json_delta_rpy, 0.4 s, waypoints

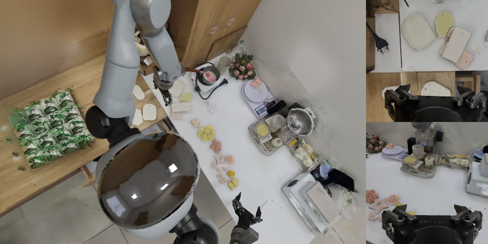R 301 -348 154, 79 20 -58, 26 -97 1, 102. L 273 298 117, -5 1 -100, -13 -99 0, 101. Camera -5 -4 1174, 26 12 -96, 78 -61 14

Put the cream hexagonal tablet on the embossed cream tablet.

{"left": {"position": {"x": -141.9, "y": 18.5, "z": -77.0}, "rotation": {"roll": 0.1, "pitch": 3.9, "yaw": 10.2}, "grip": 1.00}}
